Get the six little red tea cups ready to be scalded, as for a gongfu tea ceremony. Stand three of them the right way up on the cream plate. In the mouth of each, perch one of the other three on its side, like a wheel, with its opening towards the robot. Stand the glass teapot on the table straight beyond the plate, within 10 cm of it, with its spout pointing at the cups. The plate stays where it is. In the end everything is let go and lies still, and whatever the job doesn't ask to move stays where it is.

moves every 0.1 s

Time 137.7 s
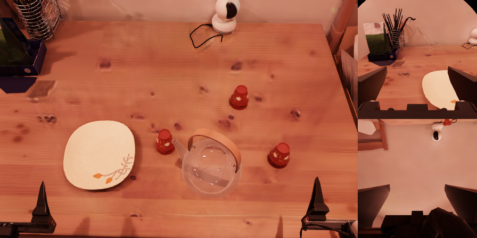C555 R573647318501502600400495501088 L420649319502506600400494502088

L506500502500502503482
L511500503501504505482
L520499506502508510491
L527497509502511514500
L519496506502508511500
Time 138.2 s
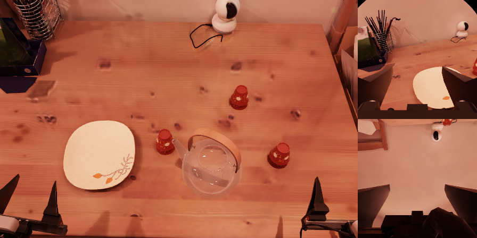C555 R573647318501502600400495501088 L429649321513508599402483514071

L506494503503503505500
L500497501
hold
hold
hold
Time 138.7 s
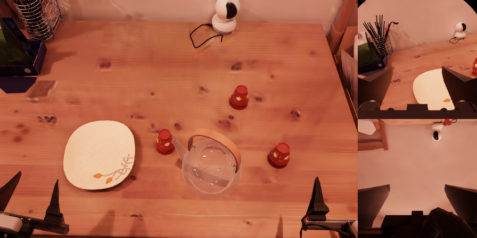C555 R573647318501502600400495501088 L429648322514507599403480515071

L506499502501502504500
L511498503502504506500
L520495506503508510500
L526492508504511513500
L530488509506513514500
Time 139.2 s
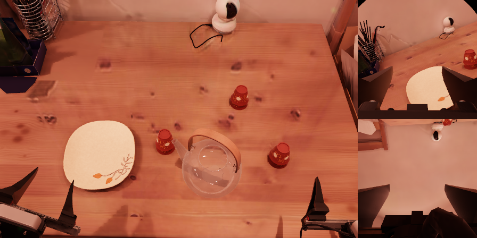C555 R573647318501502600400495501088 L438651324524510597409467526071

L533483510508514514500
L534479511511514514500
L534478511512514514500
L534479511512514513500
L535480511512514513500
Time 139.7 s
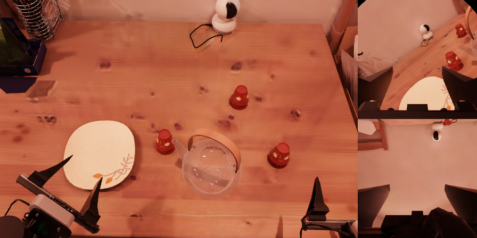C555 R573647318501502600400495501088 L453649327543509590428444540071

L535483511513514512500
L535484512513515512500
L535484512514515512500
L535485511514514511500
L535487510514514511500
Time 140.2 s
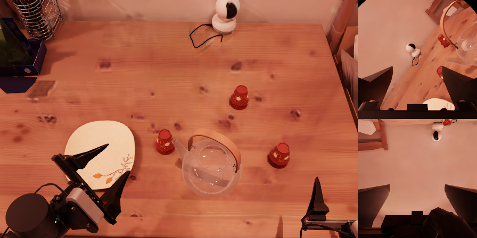C555 R573647318501502600400495501088 L468647332561507579451424544071

L535488511514514511500
L536489511515514511500
L535491511515514510500
L535492510515514509500
L535493510515514509500
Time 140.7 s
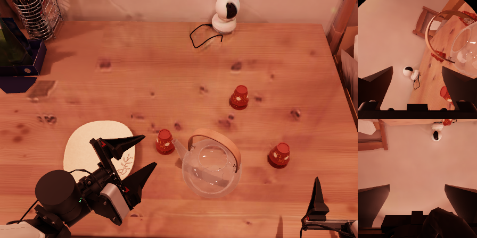C555 R573647318501502600400495501088 L484647336576505565475410536071

L535494510516514509500
L535496510516514508500
L534498510516514507500
L531499509515513506500
L522497506512509504500
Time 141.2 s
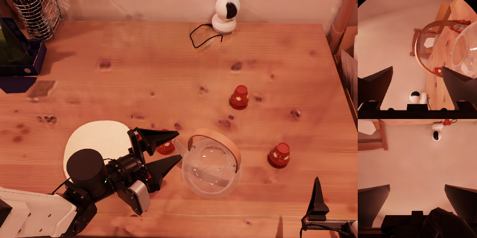C555 R573647318501502600400495501088 L497649340586503550492402520071

L519497505510508503500
L518496506509507502500
L517498505508506502500
L515497504506506502500
L512497504505505502500
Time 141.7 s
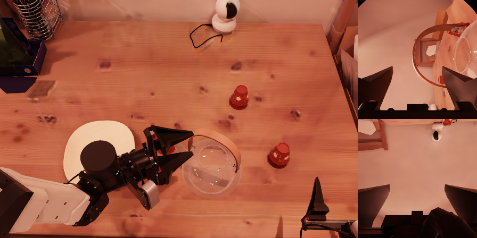C555 R573647318501502600400495501088 L505650341591502541499400507071

L509498504503503501500
L508499504503503501500
L509498504503504501500
L511498504504504501500
L510499504503503501500
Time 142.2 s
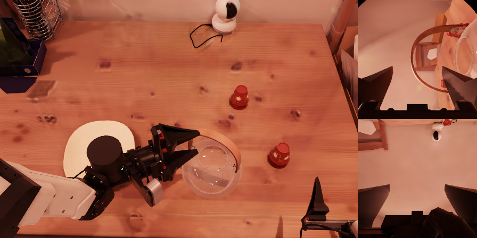C555 R573647318501502600400495501088 L508651342593502537501400502071

L507498503
L504497502
L503497502
L503497502
L504497502
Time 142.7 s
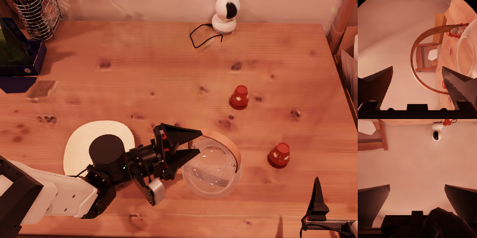C555 R573647318501502600400495501088 L509650342593502536502400501071

L503498502
hold
hold
hold
hold
L506499502500500500464
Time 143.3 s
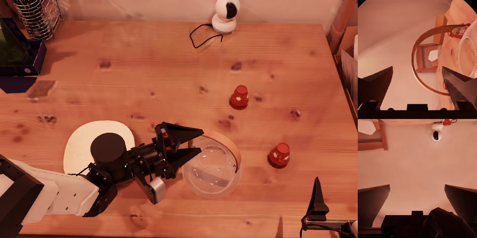C555 R573647318501502600400495501088 L509650343593502536502400501071

L511498503500501500464
L513498504500500500478
L511499505500499500495
L508500505
L504500504
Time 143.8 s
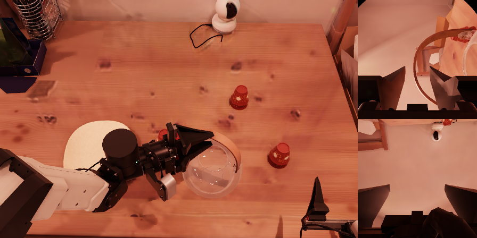C555 R573647318501502600400495501088 L515649343594502534502400500035

L504500503
L506499503
L507499504
L506499504
L503500503
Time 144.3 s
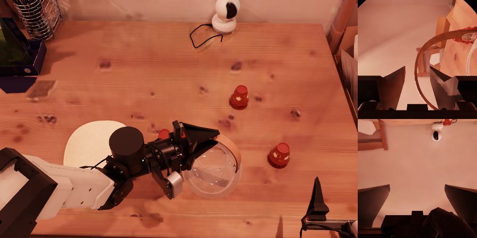C555 R573647318501502600400495501088 L518649344594502534502400500035

L501501503
L500501503
L500500502
hold
hold
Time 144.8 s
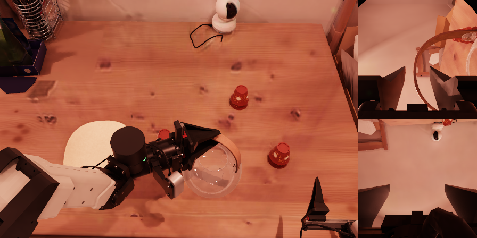C555 R573647318501502600400495501088 L518649345594502535502400501035

hold
hold
hold
hold
L500500500500500500466
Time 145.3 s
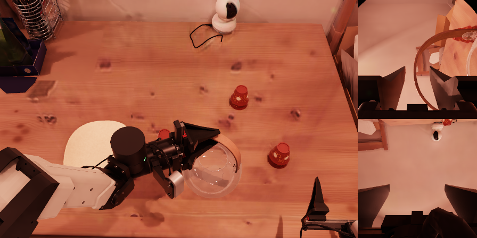C555 R573647318501502600400495501088 L518649345594502535502400501028

L499500500500500500466
L500500500500500500481
L499504500500500501494
L499503500500500500494
L499503500500500500494
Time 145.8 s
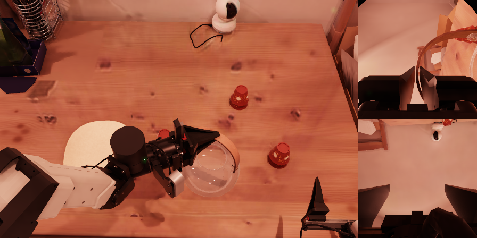C555 R573647318501502600400495501088 L518648345594501535500400501007

L499503500
L499503500
L499500500
L500497500
L500487500
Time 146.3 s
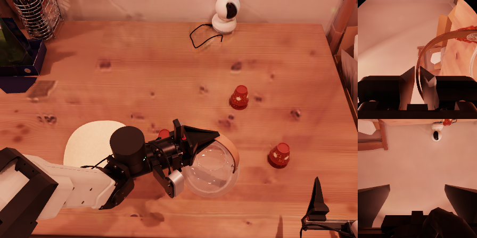C555 R573647318501502600400495501088 L518648345593502535501400501007

L500477500
L496467505501496499494
L491457510503492497494
L484449518506485496494
L479447522506481495494
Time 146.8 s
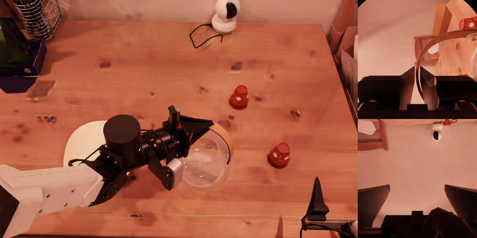C555 R573647318501502600400495501088 L513640348588507547505400506007

L476449524506479496494
L475449525506479496494
L475452524506479495494
L474455524506478495494
L474460523506478495494
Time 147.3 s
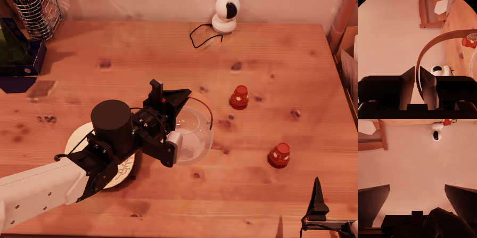C555 R573647318501502600400495501088 L501629360567509574506400506007

L474462523506478495494
L474463522507479495494
L474462522507479495494
L474464522508479494494
L473467522508478494494
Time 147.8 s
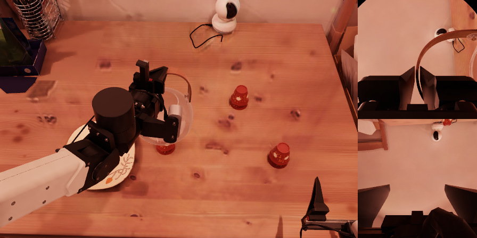C555 R573647318501502600400495501088 L491624369541509591507400507007

L472471522507478494494
L472471521508478494494
L472472521508478494494
L472473521508478494494
L472475521508478495494
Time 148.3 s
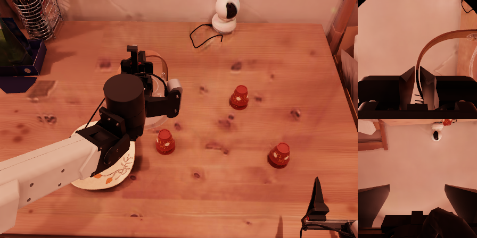C555 R573647318501502600400495501088 L477623381504507600506400507007

L472479520508478495494
L472483520508478495494
L471485519508478495494
L471486519508478494494
L472486519509478494494
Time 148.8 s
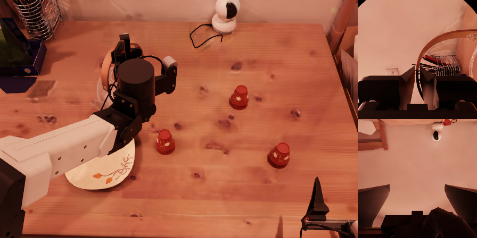C555 R573647318501502600400495501088 L466626390472505596506400507007

L474491517509479495494
L475496516508480495494
L476500515508481495494
L476503515508482496494
L477506514508482496494
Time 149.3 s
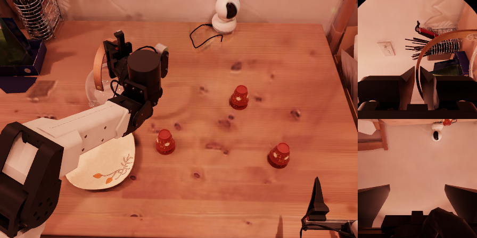C555 R573647318501502600400495501088 L454635400442502581505400506007

L478506514508482496494
L480506513508484496494
L483505511508486496494
L488498506507491496494
L494497502507495496494
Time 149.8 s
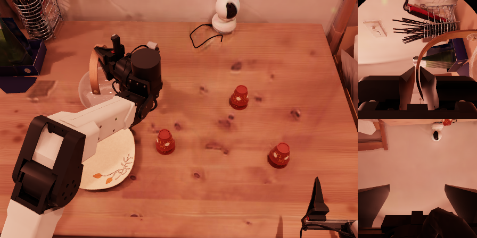C555 R573647318501502600400495501088 L446644406426501568505400506007

L498498501507497496494
L499500502507498496494
L499497501507499496494
L499493501508499496494
L500496501507500497494
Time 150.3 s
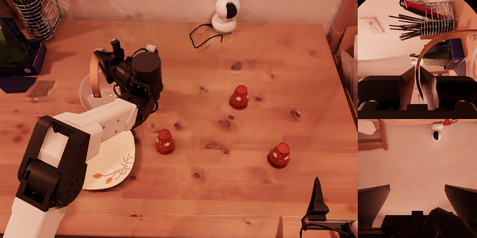C555 R573647318501502600400495501088 L445647406424500565504400505007

L501498501506500497494
L501500502505501497494
L501500502504501498494
L501501502503501498494
L501503502
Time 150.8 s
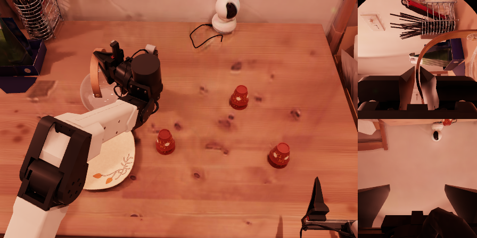C555 R573647318501502600400495501088 L445648406423499564502400501007

L501503502
L502502502
L502502502
L502502502
L502502502
L502502502
L502502502
L502502502
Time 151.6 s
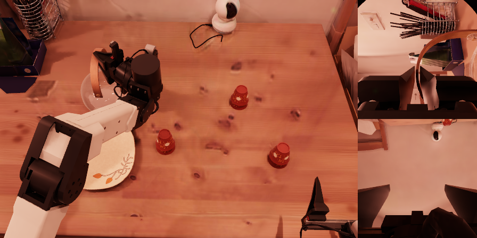C555 R573647318501502600400495501088 L445648406423499564501400500007

L502502502
L501501501
L501501501
L501501501
hold
hold
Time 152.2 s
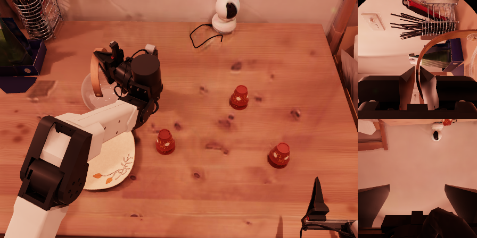C555 R573647318501502600400495501088 L445648406424499565501400499007

hold
R497501502499499500482 L501501500499500501526
R493502504498499499482 L501501500499500501526
R487503507496498498490 L501499498500499500519
R485502509495497497500 L500491496503498498500
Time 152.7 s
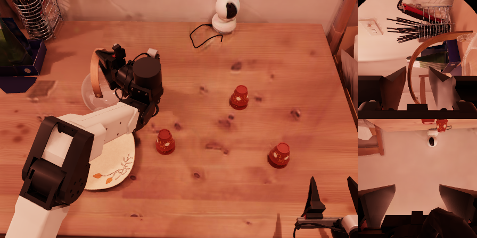C555 R568649320497508600400496497070 L446651407426500567503400503032

R484502510495497497500 L506491490503498498500
R483502511495497498500 L511492484503498497500
R482502511495497498500 L512493479503500492500
R482501511495497498500 L509492477503501486500
R482502511495497497500 L503492477502502481500
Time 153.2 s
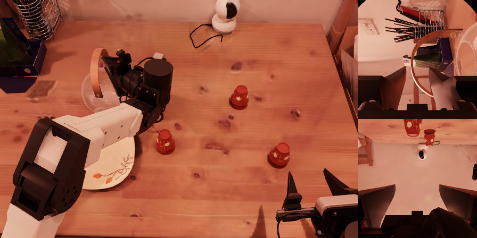C555 R559652325491521597400500490070 L451649399428508569493400504033

R481502511495497497500 L502495477502504479500
R481503511495497498500 L502498477501505478500
R482503511495497498500 L503497477502505478500
R481503511494497498500 L503495478502505478500
R481504511494497498500 L503494479502505478500
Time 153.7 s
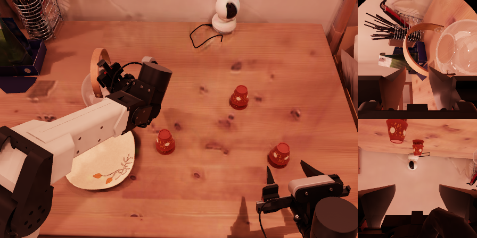C555 R550655330486532594401504483070 L452650388443533575461408510033

R481505511494497498500 L504493480502505478500
R481506511493497498500 L504492480502505478500
R481505511493496498500 L504492481502506479500
R481507510493496498500 L504492481502506479500
R480508510492496498500 L504491482502505478500
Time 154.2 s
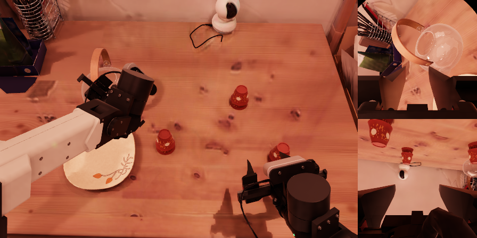C555 R541658336482543589403507477070 L454651377465552578435427519033

R479508510492496498500 L504490483502505478500
R479508509492496498500 L504490482502505479500
R480509509492496498500 L504490482502505479500
R480509509492496498500 L505488483503506478500
R479508509492495498500 L504488484503506478500
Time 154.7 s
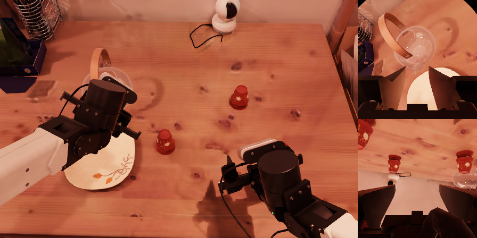C555 R531661341478554581405508470070 L456651366493562578417453529033

R479508509492495498500 L505488485503506479500
R480509509492496498500 L505488484503505479500
R480510508492496497500 L505487484503506478500
R480510508492496497500 L505486484503506478500
R479510508492495497500 L506486484503506479500
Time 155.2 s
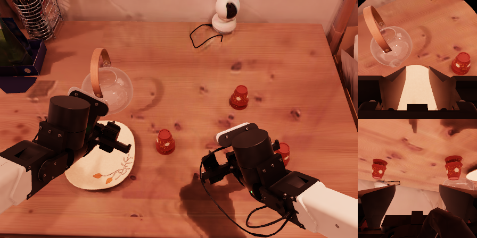C555 R521664346475564573408508462070 L458650355522562576409484539033

R480510508492495497500 L506485484503506479500
R480510508491495497500 L505486484503506479500
R480510508491496497500 L505485484503506479500
R480511508491495497500 L505485484503506479500
R480512507491495497500 L505484484503506479500
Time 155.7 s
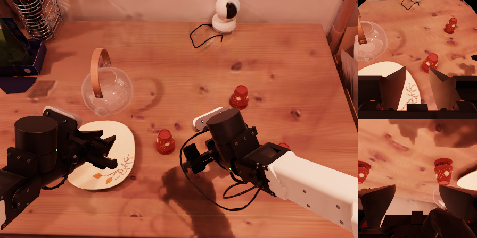C555 R513667351473572564411506456070 L460650346546554571413513547033

R480511507492495497500 L505484483503506479500
R480511507492495496500 L505484483504507479500
R481512507491495496500 L504484483504507479500
R481513507491496496500 L504484483504506479500
R481513507491496496500 L504483483504506479500
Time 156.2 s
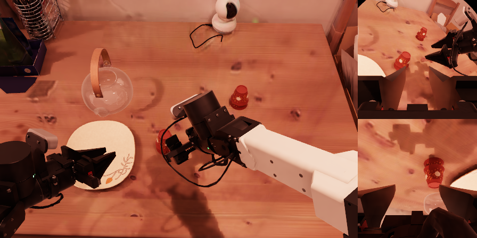C555 R503670356473580553414505449070 L462649335569537563428543554033

R481512506491495496500 L504483482504506479500
R482512506491495496500 L504482482505506479500
R483512505491495497500 L503482485505505481500
R488511502493497497500 L501482491506503487500
R491511501494497498500 L501484493505502490500
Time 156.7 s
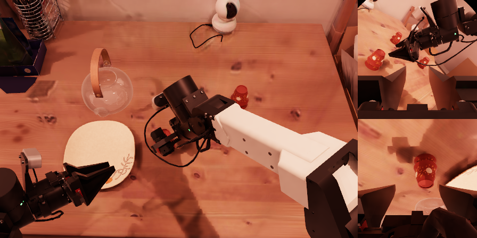C555 R494673361473587542418502443070 L464647326583514554450564559033

R491510501495498498500 L500487493505502490500
R492510501495498498500 L500488494505502491500
R493509501495498498500 L500487495505501492500
R494509500496498498500 L499487497506500493500
R494509500496498498500 L499488497505500494500
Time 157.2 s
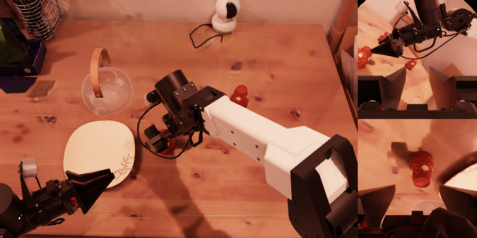C555 R491674362473589537420501441070 L465647322586504551462570560033

R494509500496498498500 L499488496505500493500
R495509500496498498500 L499489496505500494500
R497508499496499499500 L498489499506500497500
R499507498 L498489502506499499500
R499507498 L498491503505498499500
